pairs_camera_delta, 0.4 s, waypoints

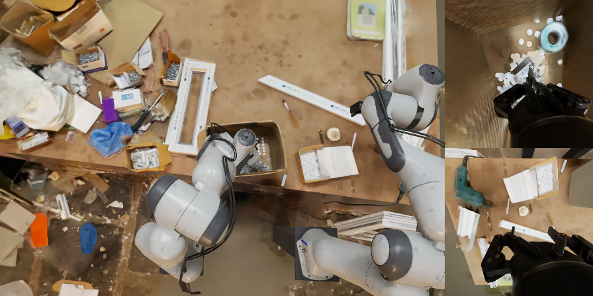R 556 -126 1021, 0 21 98, -99 -12 2, 87. L 77 30 1283, -4 20 98, 10 -97 20, 11. Camera 1285, 0 -20 -98

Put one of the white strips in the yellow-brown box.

R: position x=+0 y=+0 z=+0 grip=+1 | L: position x=-8 y=-29 z=-147 rotation rx=-0.4 ry=-0.3 rz=+1.2 grip=-11
